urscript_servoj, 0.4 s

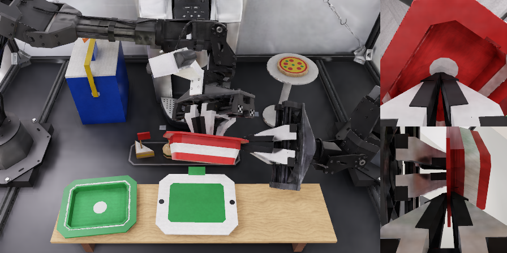R joints 38 1 56 -142 76 -55, -152 -88 252, -2 98 20, -82 10 -57, 3. L joints -1 32 -26 -55 92 140, -167 -28 243, -82 9 -56, 46 69 -56, 0. Camera -497 0 668, 68 1 -74, 0 -100 -1
servoj([0.6685, 0.0155, 0.9848, -2.4774, 1.3244, -0.9654]) # right
rq_move(242) # right
servoj([-0.0179, 0.5520, -0.4604, -0.9615, 1.6034, 2.4506]) # left
rq_move(255) # left

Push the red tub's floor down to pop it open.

servoj([0.6642, 0.0125, 0.9851, -2.4752, 1.3269, -0.9646]) # right
rq_move(255) # right
servoj([-0.0385, 0.5633, -0.4633, -0.9597, 1.6054, 2.4502]) # left
